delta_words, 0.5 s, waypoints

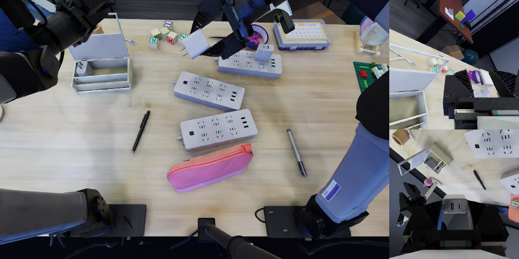R 23 324 366, -73 69 0, 51 53 -68, 48. L -202 293 442, 45 15 88, 66 -72 -21, 50. Camera 522, 2 91 40, 100 -3 0

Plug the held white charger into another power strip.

R right 41 down 22 near 11 tipaway 14 ccw 4 tipright 23 close 18 L left 67 down 56 away 7 tipnear 16 ccw 10 tipleft 21 open 1
